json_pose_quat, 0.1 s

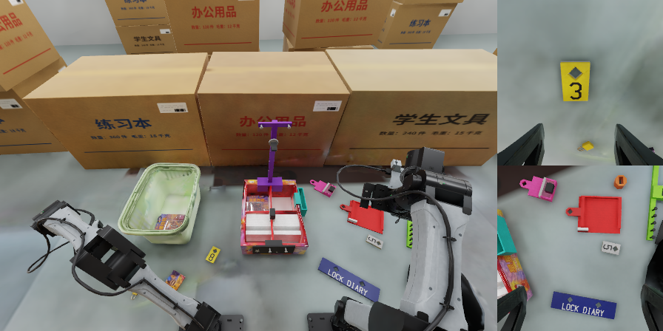R 251 -309 294, 43 -17 -89, -37 -93 -1, 98. L 207 577 85, -7 -11 -99, 61 -79 4, 58. Camera -71 69 822, 68 1 -73, -1 -100 -2
{"right": {"position": [0.251, -0.309, 0.294], "rotation": [0.042, 0.954, -0.186, 0.232], "gripper": 0.098}, "left": {"position": [0.207, 0.577, 0.085], "rotation": [0.040, 0.944, 0.323, -0.049], "gripper": 0.058}}

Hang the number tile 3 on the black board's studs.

{"left": {"position": [0.203, 0.576, 0.071], "rotation": [0.032, 0.944, 0.319, -0.084], "gripper": 0.059}}
